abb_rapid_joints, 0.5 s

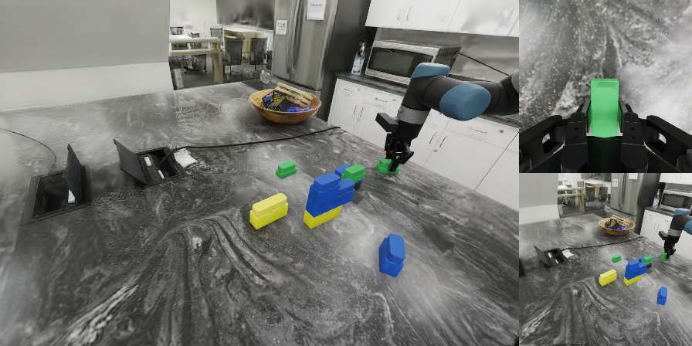R joints -231 -73 124 -141 -90 -81, 399 -280 28, 0 0 -100, 50 -86 0, 29. Camera 431 499 424, 43 -70 -58, -84 -54 4
MoveAbsJ [-231.1,-73.5,124.2,-140.8,-89.9,-81.3], vmax, fine, tool0;
g_MoveTo 29.0;

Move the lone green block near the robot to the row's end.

MoveAbsJ [-231.1,-73.7,124.3,-140.7,-89.9,-81.0], vmax, fine, tool0;
g_MoveTo 53.8;
